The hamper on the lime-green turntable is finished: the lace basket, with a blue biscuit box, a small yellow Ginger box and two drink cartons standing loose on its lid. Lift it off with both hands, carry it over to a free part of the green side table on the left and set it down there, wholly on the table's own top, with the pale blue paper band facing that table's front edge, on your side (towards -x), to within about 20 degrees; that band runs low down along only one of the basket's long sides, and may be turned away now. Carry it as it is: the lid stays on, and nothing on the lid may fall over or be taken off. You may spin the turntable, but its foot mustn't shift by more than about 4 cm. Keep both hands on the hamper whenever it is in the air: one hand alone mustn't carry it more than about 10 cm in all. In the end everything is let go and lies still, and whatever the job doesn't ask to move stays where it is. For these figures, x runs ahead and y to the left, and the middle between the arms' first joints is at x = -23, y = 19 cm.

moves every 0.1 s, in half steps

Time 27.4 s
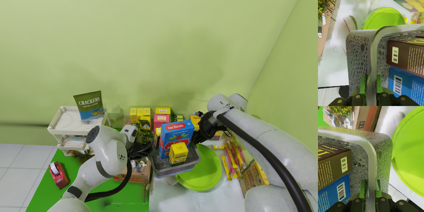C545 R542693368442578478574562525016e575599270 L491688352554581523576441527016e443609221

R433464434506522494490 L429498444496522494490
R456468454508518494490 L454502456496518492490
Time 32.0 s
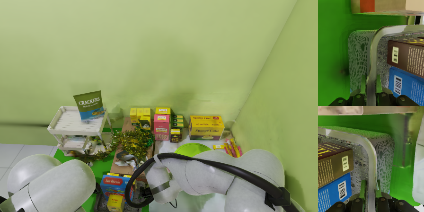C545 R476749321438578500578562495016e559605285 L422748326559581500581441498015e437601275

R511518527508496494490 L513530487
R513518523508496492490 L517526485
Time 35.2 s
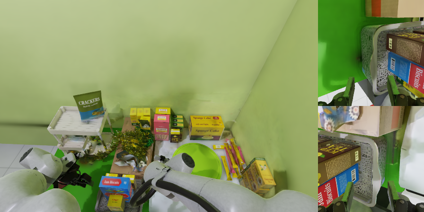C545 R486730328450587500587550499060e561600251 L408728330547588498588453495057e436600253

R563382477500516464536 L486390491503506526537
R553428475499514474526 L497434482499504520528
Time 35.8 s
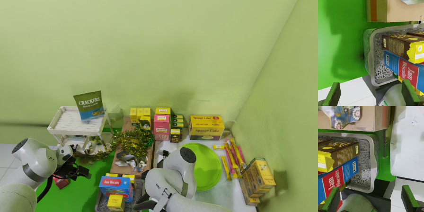C545 R492718327460591504591540496091e562604230 L406716332540592501592461493090e437602240

R513502483494506492500 L508508470492502506500
R511498487496504494500 L507506474494502504500
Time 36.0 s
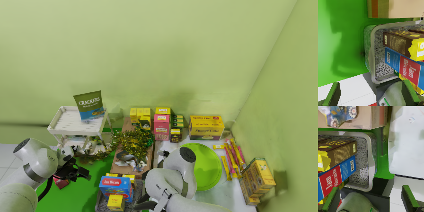C545 R492718326461592503592539495091e562605229 L406717330538592498592462494090e438602240

R507498490498504496500 L507502484
R504498494 L504498492
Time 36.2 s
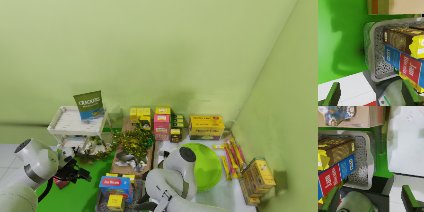C545 R493717326462592502592538493091e562605228 L406717329538592497592462494090e438602239

L502498496
hold
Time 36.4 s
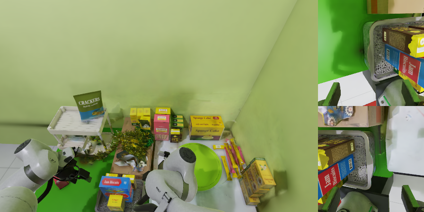C545 R493717325463593503592538493091e561606226 L407717329538593497592462494090e438602238

hold
hold
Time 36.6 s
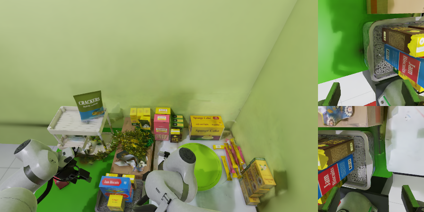C545 R494717325463593503593537493091e561606226 L407716328538593498592462494090e438603238

hold
hold
hold
R496502500
hold
R496502500
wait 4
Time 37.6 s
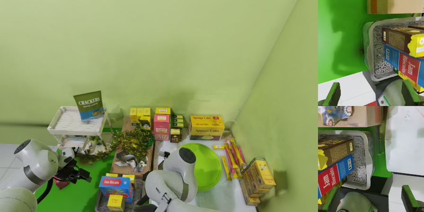C545 R494718325463593503593537493091e561606226 L407716328538593498592462494090e438603238

hold
R496498502
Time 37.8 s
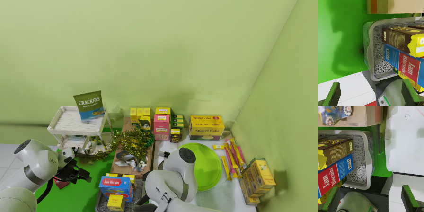C545 R494718325463593502593537492091e561606226 L407717328538593497592462494090e438603238

R496498502
R496496502
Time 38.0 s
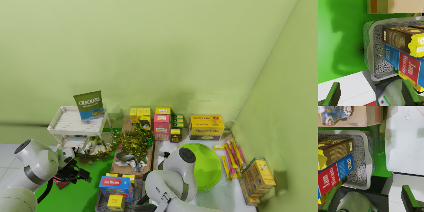C545 R493718325463593502593537493091e561606226 L407717328538593497592462494090e438603238

R496498502
R498498502 L500498504
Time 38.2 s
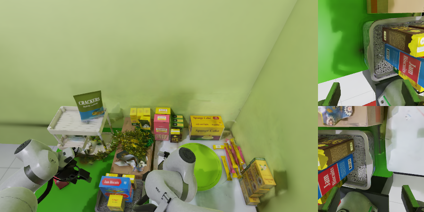C545 R493718325463593503592537493091e561606226 L407717328538593497592462494090e438602238

done
